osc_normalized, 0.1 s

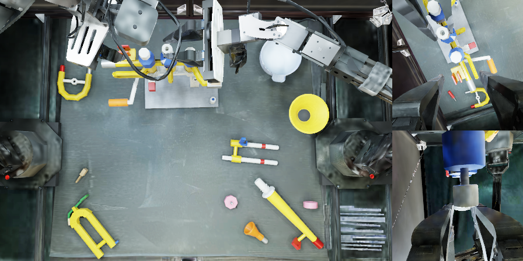R 212 40 298, 0 90 -44, -100 0 -1, 20. L 204 114 352, -4 -30 -95, -95 32 -6, 48. Camera 1 -5 857, 8 -2 -100, 0 -100 2

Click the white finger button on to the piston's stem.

[0.004, 0.001, -0.016, 0.000, 0.000, 0.000, 1.00, 0.000, 0.000, 0.000, 0.000, 0.000, 0.000, -0.56]
